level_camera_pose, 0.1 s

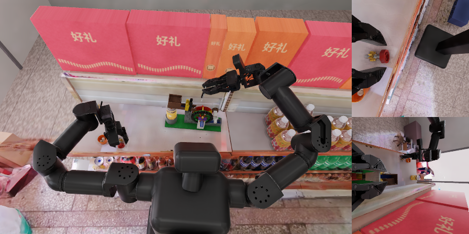R 149 760 635, -87 49 7, 9 1 100, 25. L -303 1050 474, 4 99 -13, -95 0 -32, 54. Camera 1088, 1 85 53, 100 -1 0
R537690409413549507509501600025 L424763369504599487405500468054

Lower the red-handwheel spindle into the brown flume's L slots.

R537690409413549507509501600014 L424764368504599487405500468053
